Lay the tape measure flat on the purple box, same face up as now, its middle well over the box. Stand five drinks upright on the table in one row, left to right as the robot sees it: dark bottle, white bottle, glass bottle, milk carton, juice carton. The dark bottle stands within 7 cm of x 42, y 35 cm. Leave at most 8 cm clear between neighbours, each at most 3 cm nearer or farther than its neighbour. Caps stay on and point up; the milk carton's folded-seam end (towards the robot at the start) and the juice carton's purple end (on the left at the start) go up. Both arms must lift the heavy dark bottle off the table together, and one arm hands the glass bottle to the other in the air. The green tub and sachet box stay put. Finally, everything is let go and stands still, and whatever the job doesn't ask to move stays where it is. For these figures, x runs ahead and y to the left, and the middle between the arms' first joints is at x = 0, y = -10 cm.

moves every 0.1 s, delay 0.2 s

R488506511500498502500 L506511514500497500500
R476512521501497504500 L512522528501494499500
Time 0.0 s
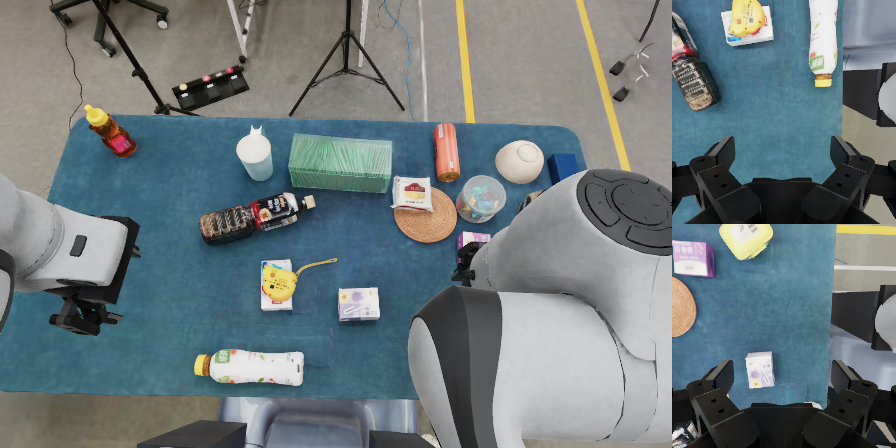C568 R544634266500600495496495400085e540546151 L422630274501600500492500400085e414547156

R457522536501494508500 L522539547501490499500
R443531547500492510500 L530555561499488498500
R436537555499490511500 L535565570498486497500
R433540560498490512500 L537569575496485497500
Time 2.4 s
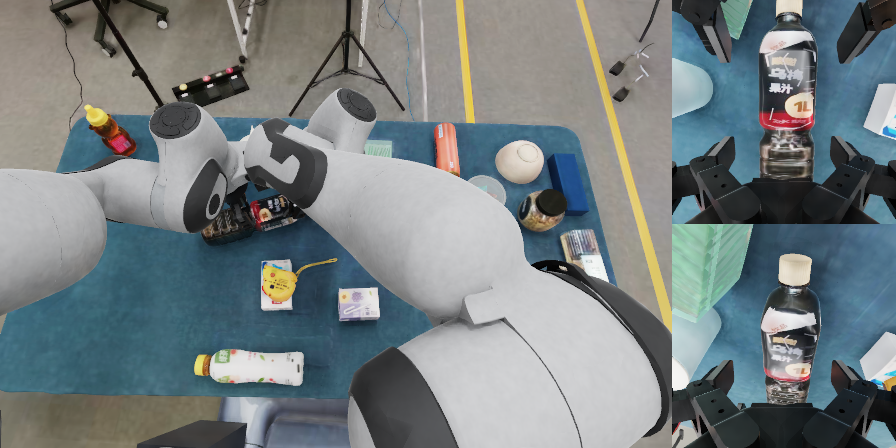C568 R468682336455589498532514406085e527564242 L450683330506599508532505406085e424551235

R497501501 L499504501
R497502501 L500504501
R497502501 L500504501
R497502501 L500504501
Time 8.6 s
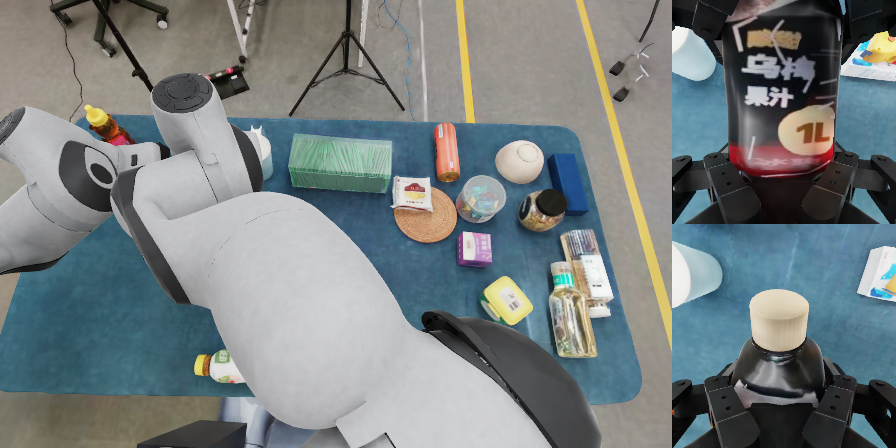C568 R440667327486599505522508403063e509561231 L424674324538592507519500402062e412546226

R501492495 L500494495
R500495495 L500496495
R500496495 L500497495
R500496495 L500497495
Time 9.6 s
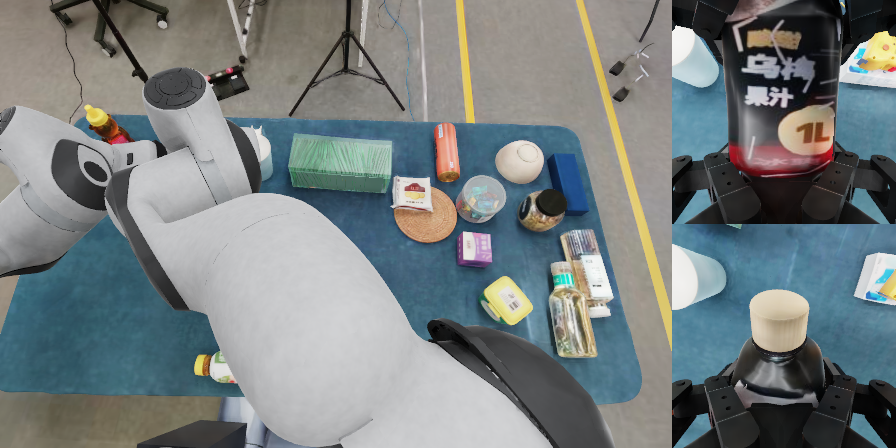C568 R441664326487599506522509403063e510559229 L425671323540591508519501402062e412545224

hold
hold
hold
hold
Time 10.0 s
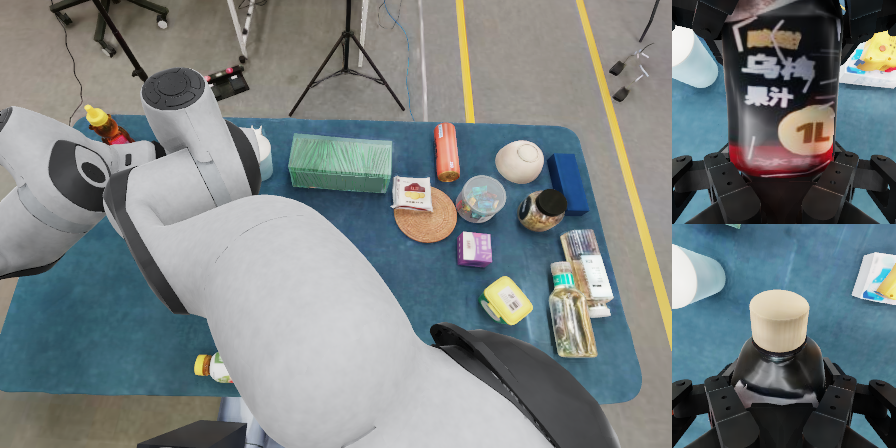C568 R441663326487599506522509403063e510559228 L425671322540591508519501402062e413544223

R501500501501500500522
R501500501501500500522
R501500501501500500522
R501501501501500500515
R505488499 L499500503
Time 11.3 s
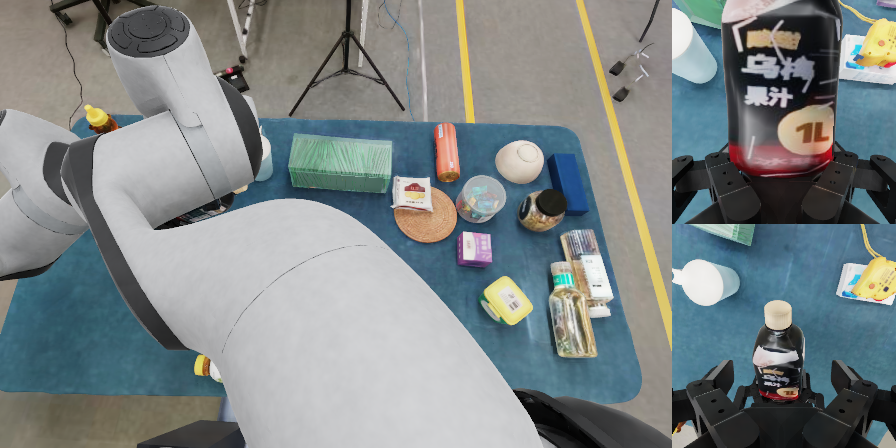C568 R446639322486599509519511402085e518549218 L422671322541591508519500402062e411544223

R572547439493524493500 L458490490510496471490
R552564438494525494500 L468491494510495469490
R534574440495525494500 L473492497510496468490
R514580449496522495500 L473494499510496468490
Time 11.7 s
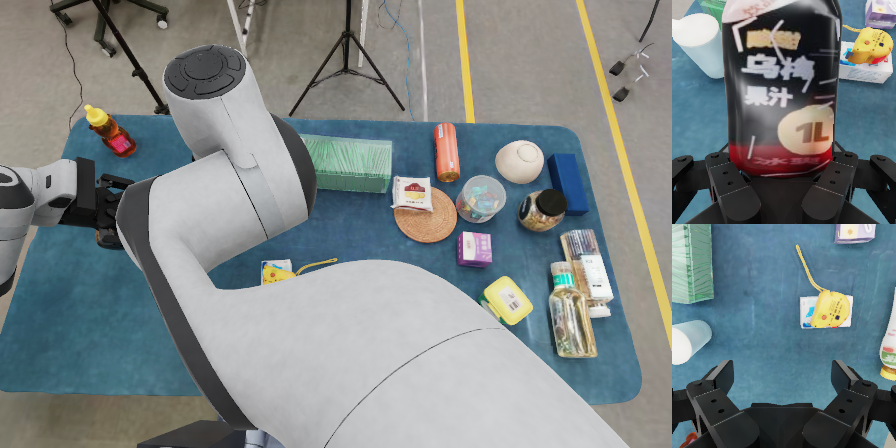C568 R465644307494600505498505400085e527543208 L406668317562576518524503403062e405545222

R498582457497519495500 L470495499510496467490
R492575473498513497500 L466494497510495466490
R491570487499509497500 L463494496510495466490
R494564500499505498500 L459493493510496465490
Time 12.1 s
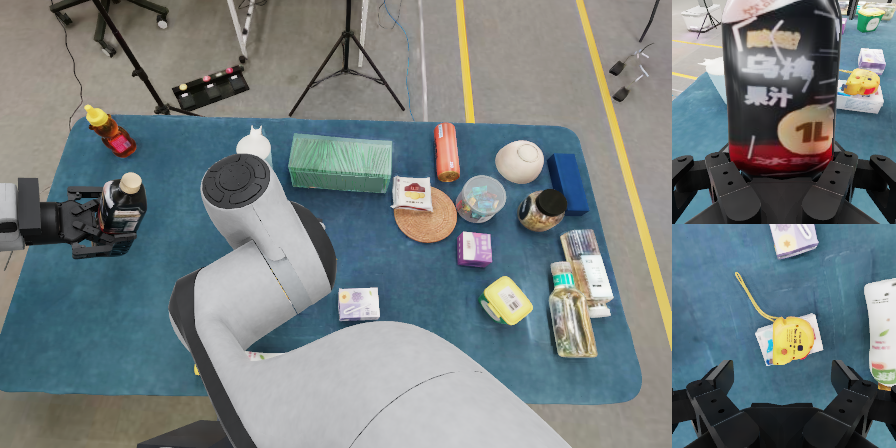C568 R470665290499600501475501403085e528542205 L398664314582550529531505405062e394549225

R496560507499503498500 L456491491510496465490
R497544509 L455497490510497467490
R497529509 L454502490509497469490
R496516509 L469518493506499478490
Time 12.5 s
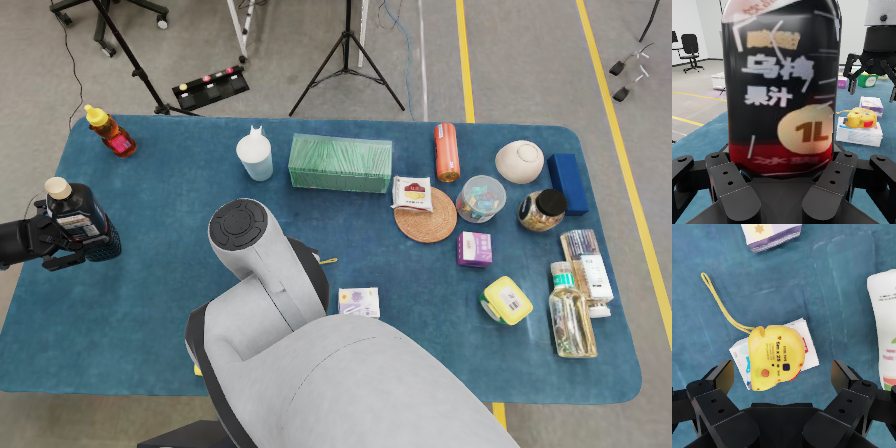C568 R469682286500600501471501404085e523545210 L385661311591517538538504408062e379558230

R495509509 L484530497503501485490
R495507510 L497526500501503491490
R496508508 L506514501500504493490
R497509506 L507503501499504495490
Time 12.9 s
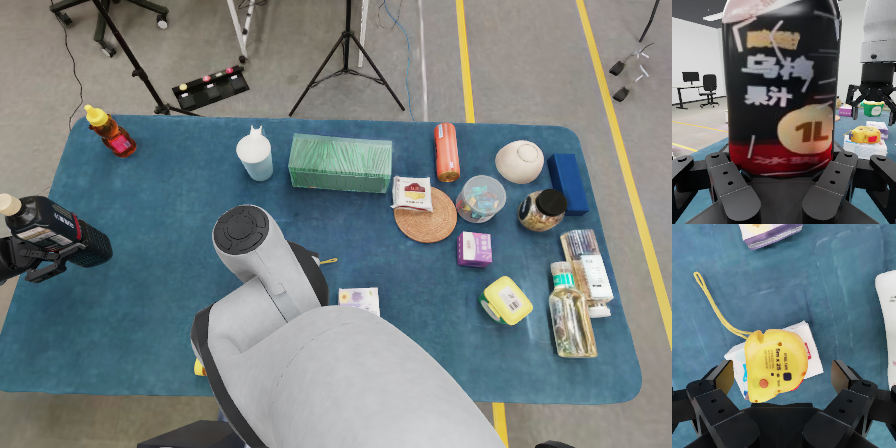C568 R469685286501600501470501405085e520547213 L374666309590498543543502410062e365570232

R498510506 L507496500499504496490
R498510505 L507494499499503496490
R498510505 L507495497498503496490
R498510505 L508496496498503495490
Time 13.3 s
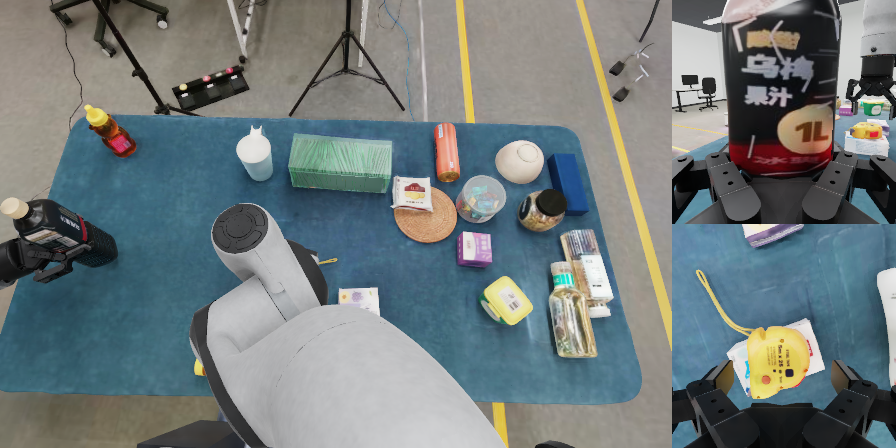C568 R469685287500600501470501405085e520547213 L374669310591496542542503409062e363575234

R498510505 L508496496498503495490
R498510505 L508497496498503495490
R498510505 L508497496498503496490
R499507505 L508497496498503496490
R500504504 L508497496498503496490
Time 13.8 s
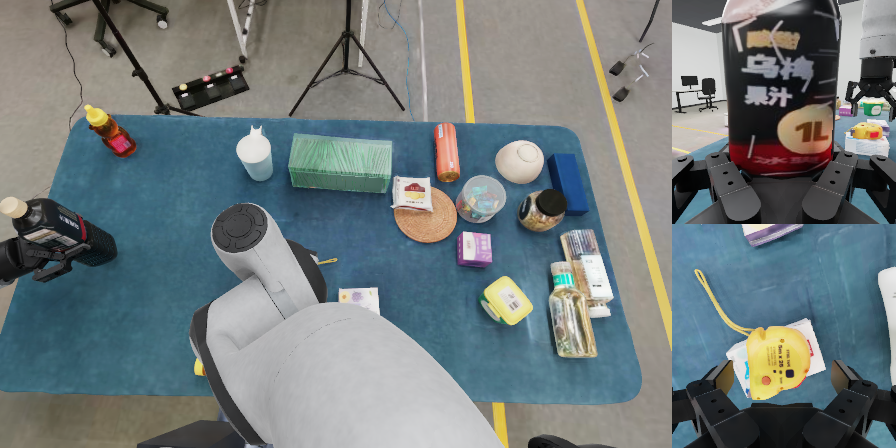C568 R469686287501600501470501405085e520547214 L374669310591496542542503409062e363575234

R500501502 L508497496498503496490
L508497496498503496490
R500498500 L507498497498503496490
R500498500 L506500497497502497490
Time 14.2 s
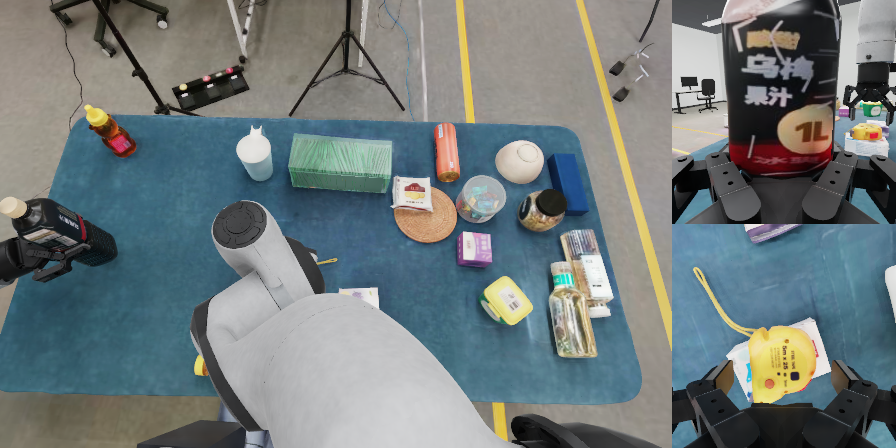C568 R469688288501600500469500405085e518548216 L374668310591495542542503409062e363575234

L504502497497501498490
L502503497497501498490
L501503496498501498490
L501503496
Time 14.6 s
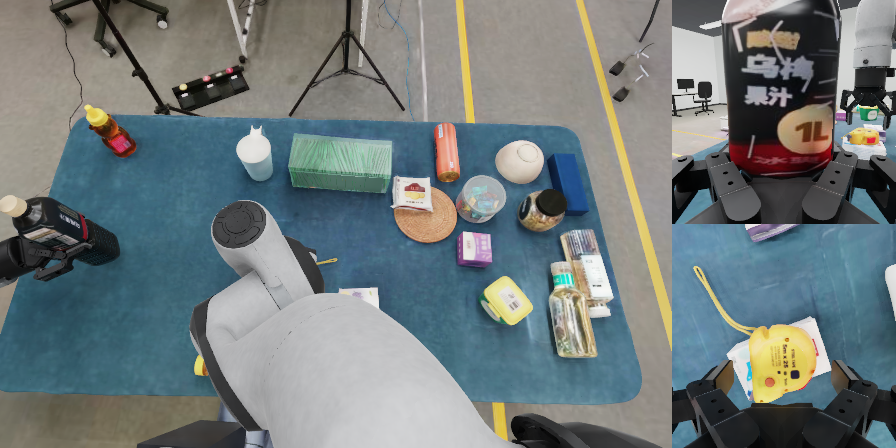C568 R468688288501600500469500405085e518548216 L375667310591494540541502409062e364575235

L501503496
L501503497
L501503497
L500503497
L500502497
L500502497
L500501497
L500501497
L500501497
L500502497
L499502497
L500502498
L500502498
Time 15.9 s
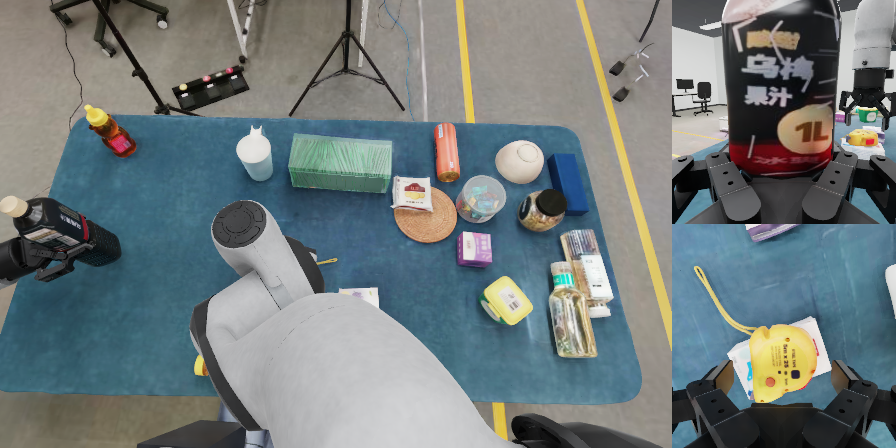C568 R468688289501600500469500405085e519548216 L376667310591493540540501409062e363575235

L500501498
L500501498
L500501498
R500507499500498500500 L499510499498500500490
R499513500499496501500 L499518500
R498519500499496501500 L499526500
R498525502500497501500 L499532501
R497527504 L498533503
R496528504 L498531503
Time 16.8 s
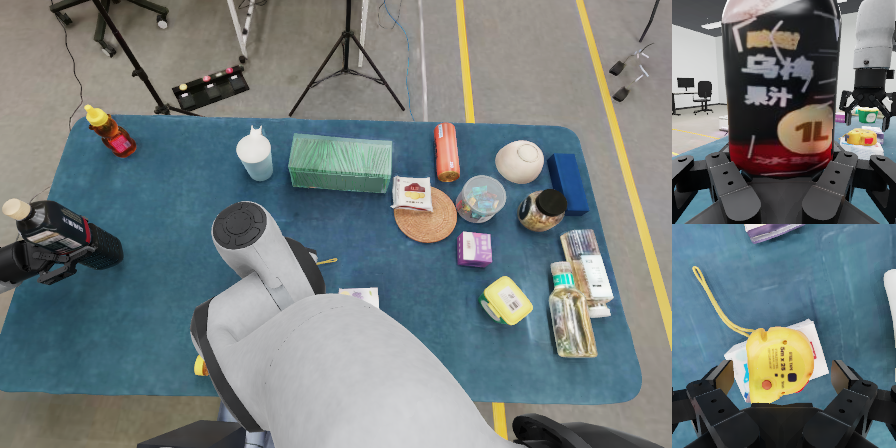C568 R469688288501600499471500404085e518548216 L376670309591492541541499409062e362577235

R496526504 L498526503
R496522505 L498521502501501502490
R496518505 L499517502501501503490
R496515506 L499519501501501503490
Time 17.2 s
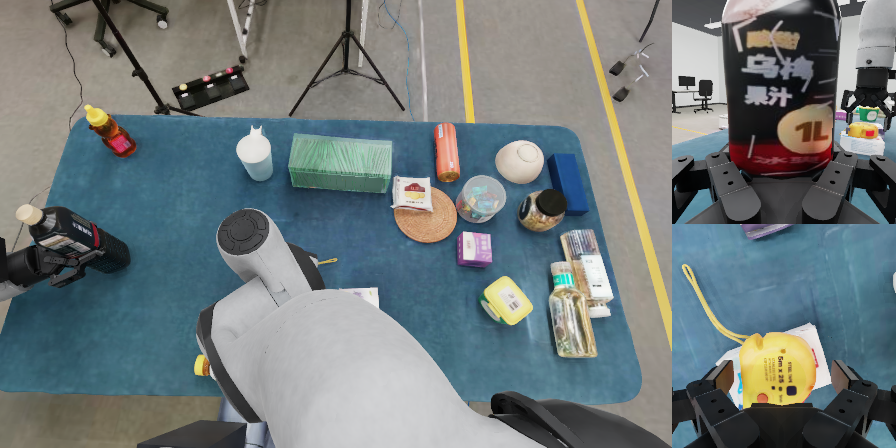C568 R469693287502600499472500404085e517550219 L375677310591491541541497409062e360582237

R495512506 L499519501501501504490
R495511506 L499519501501501504490
R495510506500499502460 L499519501501501504522
R495510506500499502460 L499519501501501504522
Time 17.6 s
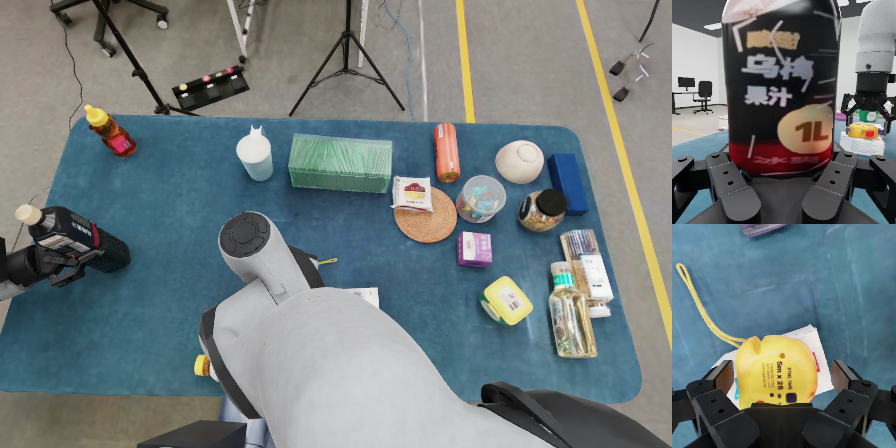C568 R469695287502600499472500404085e516551220 L375677310591491541541497409062e360582237

R496510506500499502460 L500519501501501504522
R495510506500499501460 L500519501500501503517
R496492506500499501460 L487516491
R496474506500499501460 L474512481
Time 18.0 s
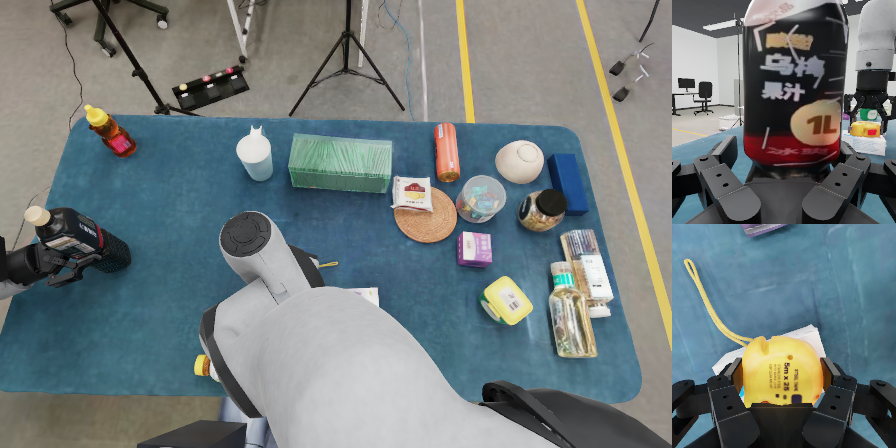C568 R469695287502600499472500404064e516551220 L375677310591491541541498409083e360583238

R513456515500501501460 L458511472
R530441525501503502490 L446512466
R553443535501505502490 L453510455496503506500
R570451541501506502490 L464509447494505509500
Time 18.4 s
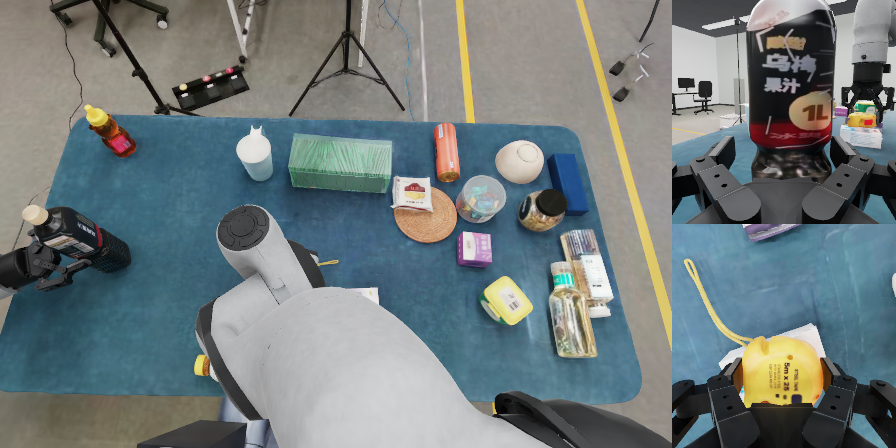C568 R470690288502600498471499404064e518549218 L368678307591492541541500409085e358585237

R580464540501507501490 L494503436490509518500
R582475537500507501490 L519496429487512525500
R581482532500507501490 L544491430486514531500
R579484529500507501490 L561488433485515535500
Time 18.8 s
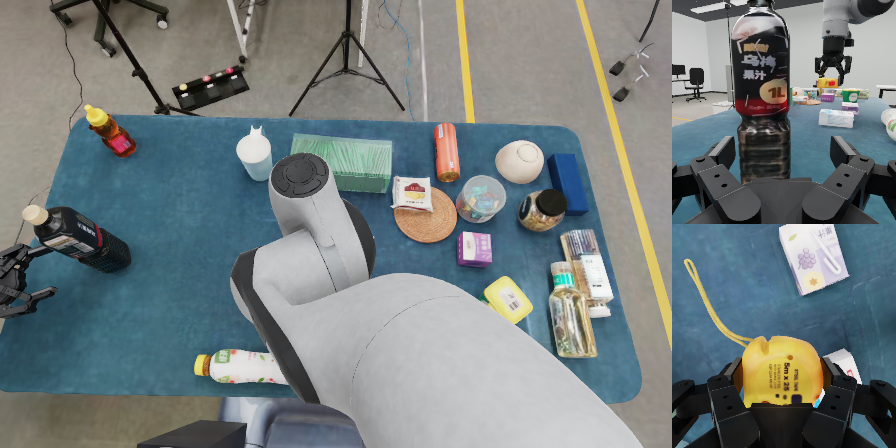C568 R492675300501600499464500407064e529544212 L356680292593502535535499407085e356583232

R579485526500507502490 L577490440485515536500
R580485525501508502490 L587496445486515537500
R581487523501508502490 L595504455486514536500
R582488521501508502490 L599511461486514535500
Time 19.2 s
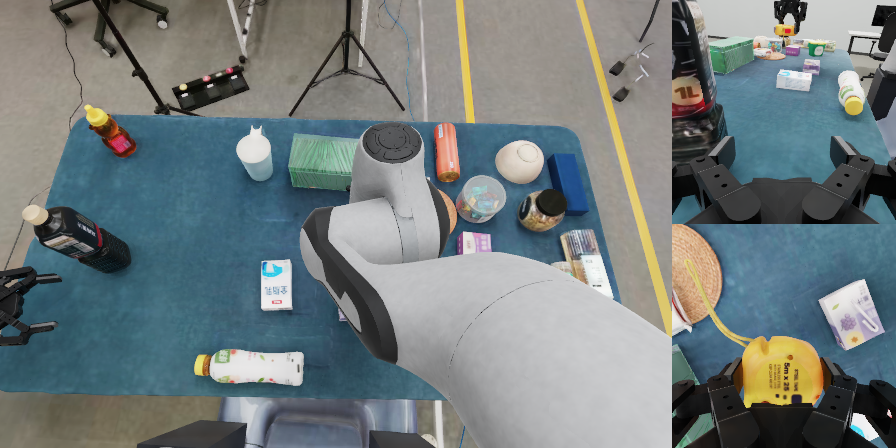C568 R519672308502600499456500410064e535543211 L367679276592535517521494402085e372563228

R582492517500508502490 L601513466486513534500
R583495514500508502490 L599513468486513533500
R583501510501509502490 L595507467488512531500
R583506508501509502490 L590502464489511530500
